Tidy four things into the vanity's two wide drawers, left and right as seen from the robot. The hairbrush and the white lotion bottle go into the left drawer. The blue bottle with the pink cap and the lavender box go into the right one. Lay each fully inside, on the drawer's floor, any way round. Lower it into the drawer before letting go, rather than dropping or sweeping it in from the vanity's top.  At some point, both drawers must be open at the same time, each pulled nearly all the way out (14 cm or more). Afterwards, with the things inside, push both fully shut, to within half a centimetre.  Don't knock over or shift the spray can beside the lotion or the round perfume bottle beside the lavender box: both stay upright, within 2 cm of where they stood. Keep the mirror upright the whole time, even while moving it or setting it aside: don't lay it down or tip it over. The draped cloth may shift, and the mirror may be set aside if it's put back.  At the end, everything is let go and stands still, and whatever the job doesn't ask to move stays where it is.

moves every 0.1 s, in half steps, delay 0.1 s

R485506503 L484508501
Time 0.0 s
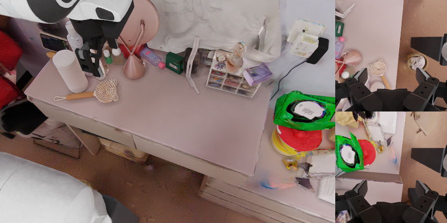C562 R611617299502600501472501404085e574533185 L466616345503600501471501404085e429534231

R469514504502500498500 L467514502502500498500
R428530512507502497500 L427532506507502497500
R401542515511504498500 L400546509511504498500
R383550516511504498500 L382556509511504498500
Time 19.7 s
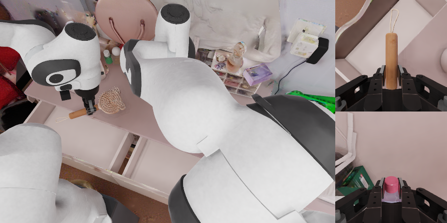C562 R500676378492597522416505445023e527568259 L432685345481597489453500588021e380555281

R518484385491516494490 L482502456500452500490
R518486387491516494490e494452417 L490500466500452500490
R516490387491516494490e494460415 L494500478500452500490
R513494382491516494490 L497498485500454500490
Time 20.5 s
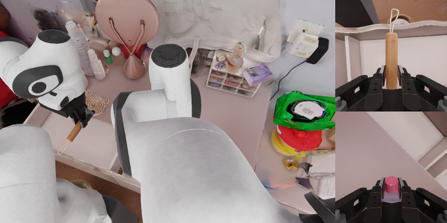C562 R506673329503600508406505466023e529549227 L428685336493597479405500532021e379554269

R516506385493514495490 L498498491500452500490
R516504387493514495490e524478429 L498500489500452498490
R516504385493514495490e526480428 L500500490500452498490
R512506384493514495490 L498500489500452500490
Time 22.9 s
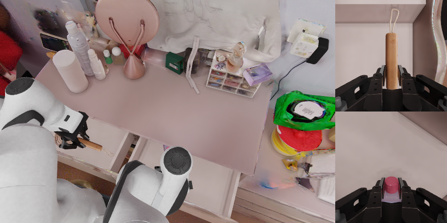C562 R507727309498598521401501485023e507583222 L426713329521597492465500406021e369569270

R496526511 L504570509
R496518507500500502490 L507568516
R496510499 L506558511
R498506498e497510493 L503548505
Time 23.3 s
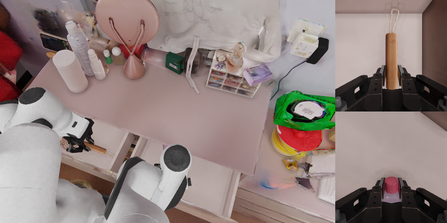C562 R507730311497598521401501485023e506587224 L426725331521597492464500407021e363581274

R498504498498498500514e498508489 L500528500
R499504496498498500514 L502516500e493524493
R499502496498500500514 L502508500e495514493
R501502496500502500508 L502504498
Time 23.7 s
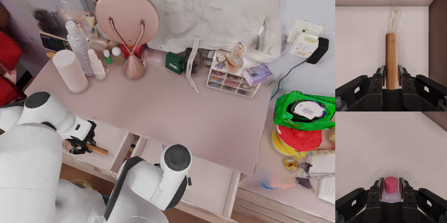C562 R507731311497598521401500484036e506588223 L426731331521597492464500407021e362588276

L502502498500500500514
L502502498500500500513
L502502498500500500513
L502500498500500500506
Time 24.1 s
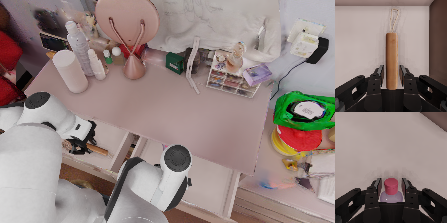C562 R507731311497598521401500485037e506588223 L426731331521597492465500406032e361588275

hold
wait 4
R502488492 L502486502
R501476484 L501472504
R503444472498498498500 L496442491
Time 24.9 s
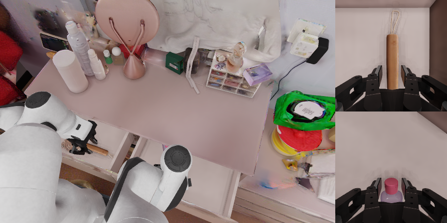C562 R507730310497598521401500485037e506586222 L427729331521597492465500406035e362586274

R507424467 L488422477
R507410477497500495500 L490408476
R504410489497500495500 L495410485
R502408500497502493500e534436460 L499408496e548412450
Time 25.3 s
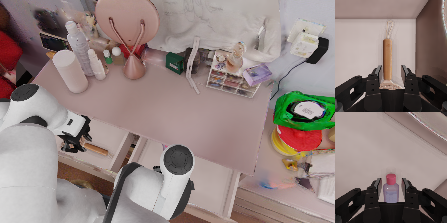C562 R507711305499598520401503484037e513570216 L426711328521598492465500406035e369569267

R502402498497500495500e540438453 L500402500e559412446
R513408505497494495500 L504412509503502505500
R524416515496488497500 L511426518506502511500
R554426545497474495505 L533444551511504525506
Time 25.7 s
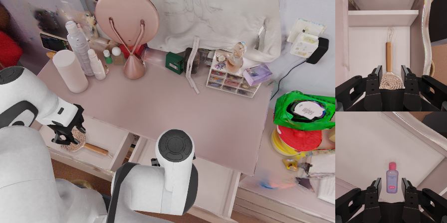C562 R509692307501598519402505480037e521557212 L426694330517598495464502407035e380552262

R569428562495460495505 L542452576517506536506
R578428568494456497508 L548458587523508541509
R578426570493454496500 L544458586523506541506e572452590
R576424570494454497509 L534460578523506541509e574460571
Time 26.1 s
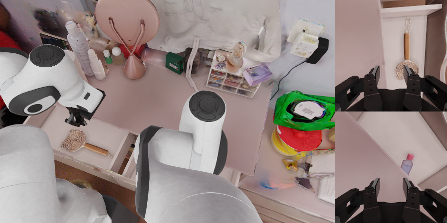C562 R525677322498599516414507449046e531546220 L435684347489599510458504409046e394541275

R576426570495454495505 L534462576523506541506
R574426570494454497508e540474534 L535466570523506541509
R576426570494454497500e538480536 L533466570523506541506
R576426572495454495508 L528468563523506541500
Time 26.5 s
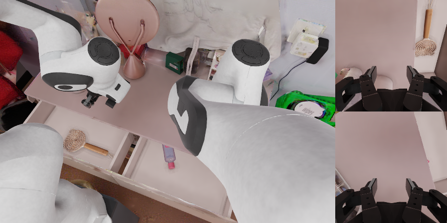C562 R542661337496599512438507422055e542539229 L442676363461588527452505413057e411535289

R576426572495454495505 L525472560523506541500
R576424570495454495507 L522476555523508539500
R578424570495454495500 L520476553523508539500
R576426570493454495507 L513482547521506539500
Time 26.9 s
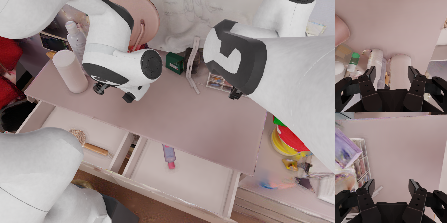C562 R558645352496600509470507405063e550536238 L447669375439565544445504417057e427535301

R576430572493454495505 L513484547521506539500
R569450564495454495508 L511488539519506536500
R561470555494456497505 L508488532518506532500
R545510541493456495505 L504494519510504520500
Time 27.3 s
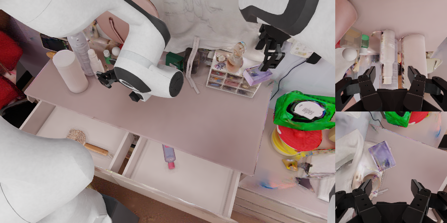C562 R573634365497600505504505400072e556538249 L449665383426539555440501420057e431543315

R537532538493456493500 L504498513506502511500
R522556525497462495500 L500498508
R513562517498468498500 L502500502
R507550507498478498500 L504502501
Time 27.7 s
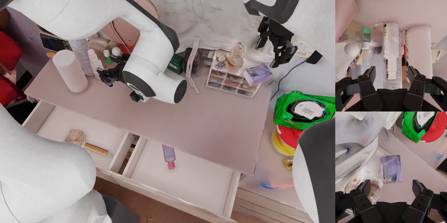C562 R578642370500600501531501405074e555542258 L449665384425534557440500420057e433546319

R503536505498488498500
R500514502
hold
R504500501
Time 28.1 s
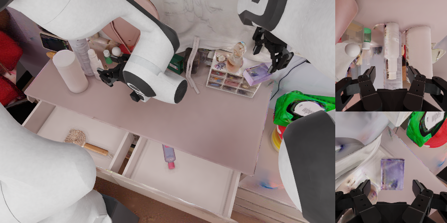C562 R579648371500600500539500408074e554545261 L449665384425534557440500420057e433546319

hold
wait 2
R502510500 L491502504
R502518500 L483504513
R500536500500502500500 L466508526
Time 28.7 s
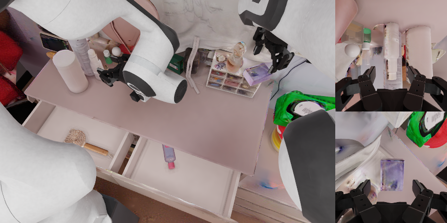C562 R579649371500600500539500408074e554545261 L448665385425534557440500420057e432546319

R500548500500504500500 L459510533
R500550498 L457512534
R502544500 L461510533
R500530502 L471506525
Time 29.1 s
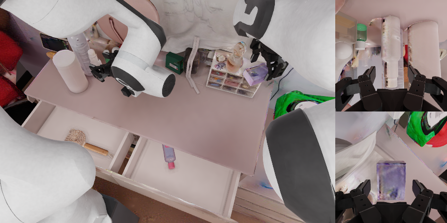C562 R579658371501600500537499407074e552548264 L440667391425534556440500420057e429547320

R502524502 L478506518
R500516502 L487504512
R500512500 L492502509
R500504500500502500460 L497500504500500500460
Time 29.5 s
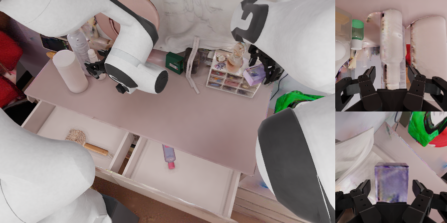C562 R579663371500600500537500407074e551550266 L435668395425534556440500420057e426548320

R502502500500502500460 L500500502500500500460
R502500500500500500460 L500500500500500500460
R500500500500500500460 L500498500500500500460
R500500500500500500460 L500498500500500500466
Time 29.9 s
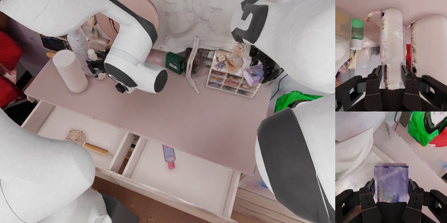C562 R579663371500600500537500407053e551550266 L435668395425534556440500420030e426548320

R500500500500500500460 L500498500500500500474
R498490498500500500460 L503490496500500500475
R497480495500500500460 L507482495500500500475
R496460489 L522472482
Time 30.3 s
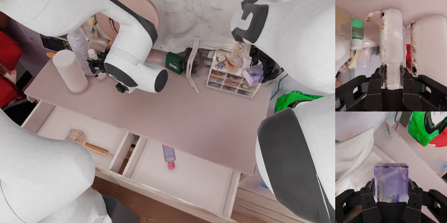C562 R579662371500600500537500407051e552550266 L436667395425534556440500420026e427547319

R495448483 L536468470
R496466487 L548470461e516482483
R500492492 L548470461e515486487
R505508497 L527484477
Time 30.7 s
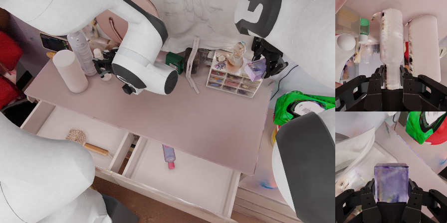C562 R578655369500600500537500407051e553546262 L445661388425534557439500420026e430544316

L504494493
R500496502 L491500502
hold
hold
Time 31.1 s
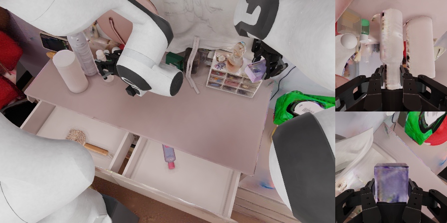C562 R578655369500600500537500407051e553546262 L446660387425534556440499420026e430543315

hold
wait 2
R498500489500508500490 L496498491501494496490
R496500477500514500490 L491500482502490492490
R489502451500526500490 L483502460500478482490
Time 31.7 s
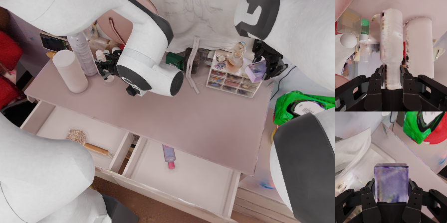C562 R578655368500600499533500406051e553545260 L445660386424535555442501418026e430542314

R487504432502538498490 L476502444501468474490
R481510419502542498490 L472500435499462471490
R476514416500544498490 L474500436499462471490
R473518417500544498490 L475502432500462469490
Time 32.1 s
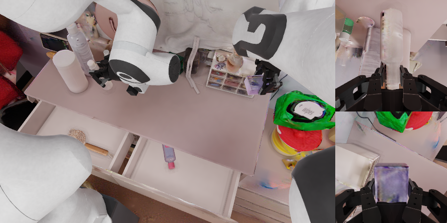C562 R574657351500600499500499400051e552539249 L440661373421552533469512406026e427537305

R471518419502544498490 L472502433502462470490e479470433
R465524418502546500490e478490437 L470502435502462470490e464480436
R463528417500546500490e468498437 L469506439500462469490
R459534419500544498490 L466508444500462467490
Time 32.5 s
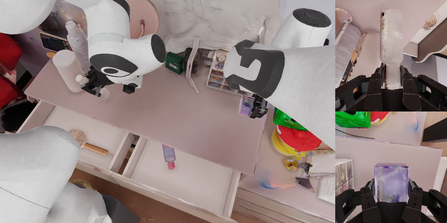C562 R567663333499600499466499406051e549536236 L433662360428569511501517401026e419533292

R455536418502544498490 L464508444500462467490
R453542417502544498490 L459508449500462467490
R451544419502544498490 L454510452502462470490
R444548420502542498490 L453512460502464470490
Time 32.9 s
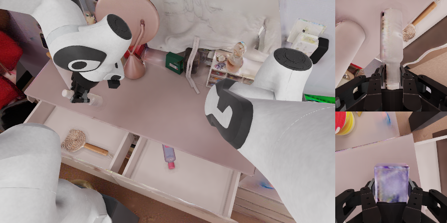C562 R558670317499600499440499420051e543537226 L425664350443582494530514406026e401537281

R442550419502542498490 L450514462502464470490
R444552420502544498490 L443516466502462470490e446536412
R444550420502544498490 L441518470502462470490
R446552422502542498490 L438520476502464468490
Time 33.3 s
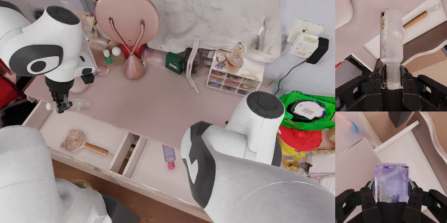C562 R546681299499600499417499444051e538540215 L413668342466592482558506419026e387545264

R447554426502540498490 L437520479502464468490
R471564462502522498490 L430522482502462468490
R492572490502506498490 L430522484502464470490
R504576511 L431522487502464470490
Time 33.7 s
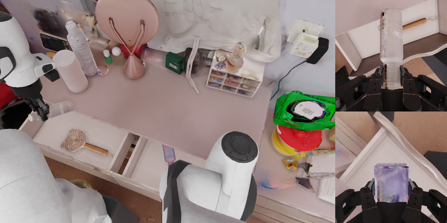C562 R538695286501600500407501464051e530548211 L397674336498597478581489442026e380555247

R498572510 L433522487502462468490
R496570501e438574506 L439528488501468472490
R496570499e443578501 L445534489503472476490e481536480
R500570502 L472552497501484486490
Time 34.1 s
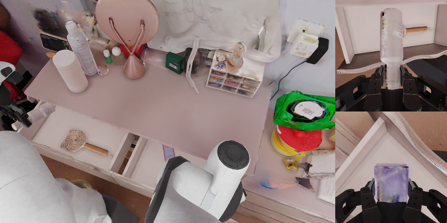C562 R538708287501600500407500464051e519559215 L384679333520596480588473462026e377563240

R497568506 L489566506502494492490
R500566508 L509574518
R500564508 L507574526
R501554504 L508568532504500503490
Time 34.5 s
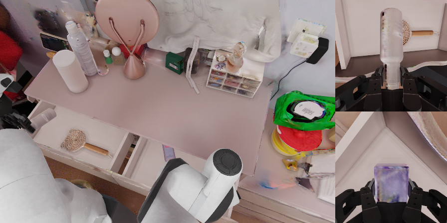C562 R538724288501600500407500464051e510574218 L383695334526595482589469466026e370571245

R499542504 L511562537506498503490
R497526504 L513556537518496503490
R500518502e493522496 L508552532530492504490
R500508502e495514495 L508548522538490501490
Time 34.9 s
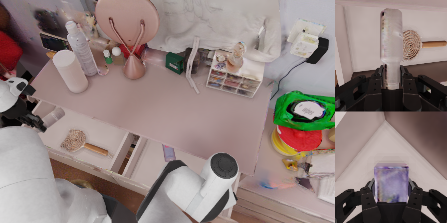C562 R538730288500600500407500464051e508581219 L385707342524597493591476465026e366579248

L509544516539492499490
R500498502500500500514 L510550524536494503490
R500498500500500500514 L508558530535496509490
R500498500500500500514 L510562533530496512490
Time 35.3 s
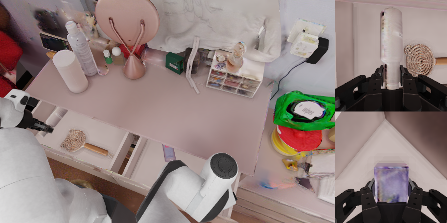C562 R538730288500600500407500464054e507583218 L386716345522596517592486464026e365589241

R500498500500500500508 L506560530524496513490
R500488500 L502548521514498511490
R500478498 L503538515506500509490
R499446496 L500524508
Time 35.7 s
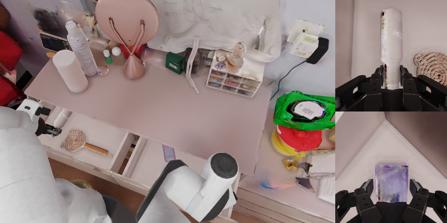C562 R538728288500600500407500464065e509578217 L388729349513594531593499464026e362603241

R499422494 L500514508
R499406494 L499504506
R501410496
R502410500e553420468 L501498504502498500515
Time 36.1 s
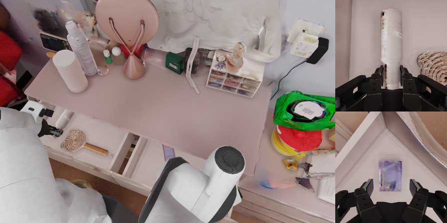C562 R538711288500600500407500464065e517564214 L387731349512594531593500464026e362605242

R500404500e565420462 L501496504502498498515
R501418496 L502496502502500498515
R499438494 L500496500502500500507
R504472501 L500488500
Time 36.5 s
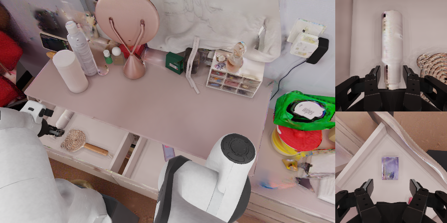C562 R537696287500600500407500464065e527551209 L387730350512594532593500464040e362605241

R502492502 L502478502500500500500
L500448500495500493500
L500422498494500489500
L498406498494500487500
